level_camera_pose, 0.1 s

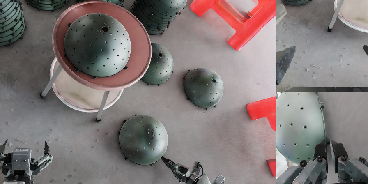R 468 1000 115, -66 43 62, 31 91 -29, 8. L -58 813 133, -2 59 81, 100 -2 3, 101. Camera 1028, 31 88 36, 94 -33 0
R617750279434543562531591471008 L485703283498559581600498503101

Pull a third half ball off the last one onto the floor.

R617752278435544562532590470020
